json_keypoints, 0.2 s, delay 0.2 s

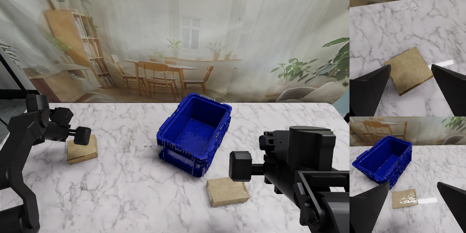R 353 -219 282, 76 1 -65, 1 -100 -1, 86. L 537 382 115, 53 -5 -85, -13 -99 -2, 70. Camera 87 -10 707, 69 1 -73, 2 -100 0
{"right": {"points": [261.9, -219.7, 359.9, 353.2, -165.7, 282.8, 353.8, -271.4, 281.9]}, "left": {"points": [473.2, 388.3, 216.9, 531.1, 337.5, 114.4, 542.6, 426.7, 116.2]}}

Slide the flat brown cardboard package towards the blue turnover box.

{"right": {"points": [261.9, -219.7, 360.0, 353.1, -165.6, 282.9, 353.8, -271.6, 282.1]}, "left": {"points": [482.6, 397.6, 204.9, 538.0, 345.3, 101.8, 551.2, 434.2, 103.0]}}
